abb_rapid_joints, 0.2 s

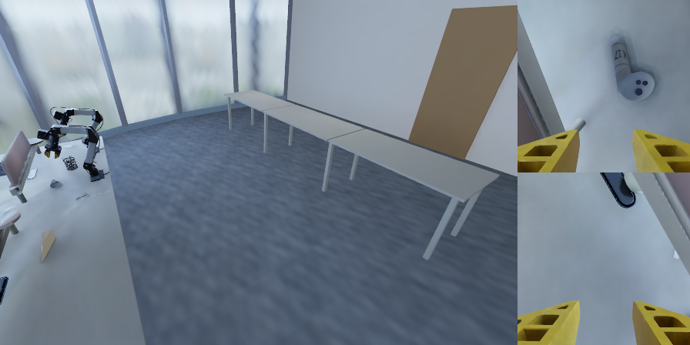R joints 19 50 65 -67 -4 -42, 204 -230 253, 56 27 -78, 77 -53 37, 34. L joints -9 64 74 -76 0 93, 231 274 239, 41 -7 -91, -89 20 -42, 33. Camera -226 2663 1129, -47 -73 -51, -84 54 0
T_ROB_R: MoveAbsJ [18.8,50.1,65.5,-67.3,-3.9,-41.7], vmax, fine, tool0;
T_ROB_R: g_MoveTo 34.1;
T_ROB_L: MoveAbsJ [-9.5,63.6,74.4,-76.3,0.0,93.1], vmax, fine, tool0;
T_ROB_L: g_MoveTo 32.9;

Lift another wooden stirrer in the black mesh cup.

T_ROB_R: MoveAbsJ [23.3,49.1,63.4,-66.0,-2.1,-45.1], vmax, fine, tool0;
T_ROB_L: MoveAbsJ [-0.7,64.2,76.4,-75.1,2.7,97.2], vmax, fine, tool0;
T_ROB_L: g_MoveTo 33.0;
